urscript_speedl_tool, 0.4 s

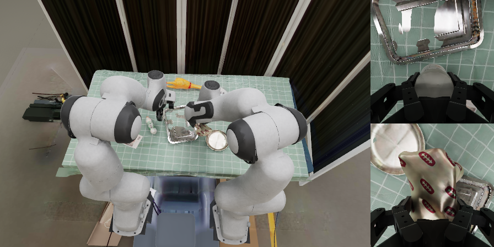R 100 1057 605, -10 99 -2, -89 -10 -44, 68. L -118 1051 651, -1 100 -3, -1 -3 -100, 47. Camera 1168, 2 87 49, 100 -2 0

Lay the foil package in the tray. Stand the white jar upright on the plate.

speedl(in_tool([-0.095, 0.076, 0.003, 0.00, -0.02, 0.08]), a=5) # right
rq_move(169) # right
speedl(in_tool([-0.110, 0.000, -0.008, 0.00, 0.00, 0.00]), a=5) # left
rq_move(233) # left
